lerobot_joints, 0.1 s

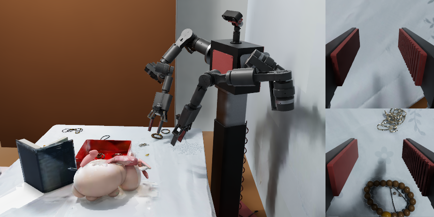R joints -44 85 57 -98 24 88 31, 463 55 69, 42 34 -84, 64 -77 0, 51. L joints 49 15 -46 -115 -89 54 2, 448 355 134, 21 -35 -91, -85 -52 0, 44. Camera 1024 1738 847, -32 -88 -34, -94 34 0
{"right_j1.pos": -43.6, "right_j2.pos": 85.3, "right_j3.pos": 56.8, "right_j4.pos": -97.6, "right_j5.pos": 24.3, "right_j6.pos": 87.7, "right_j7.pos": 30.6, "right_grip.pos": 59, "left_j1.pos": 49.4, "left_j2.pos": 14.8, "left_j3.pos": -46.4, "left_j4.pos": -114.6, "left_j5.pos": -89.0, "left_j6.pos": 54.3, "left_j7.pos": 2.0, "left_grip.pos": 51}

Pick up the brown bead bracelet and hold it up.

{"right_j1.pos": -49.4, "right_j2.pos": 78.5, "right_j3.pos": 56.9, "right_j4.pos": -111.6, "right_j5.pos": 26.3, "right_j6.pos": 92.6, "right_j7.pos": 34.4, "right_grip.pos": 60, "left_j1.pos": 49.4, "left_j2.pos": 14.8, "left_j3.pos": -46.4, "left_j4.pos": -114.6, "left_j5.pos": -89.0, "left_j6.pos": 54.3, "left_j7.pos": 2.0, "left_grip.pos": 52}
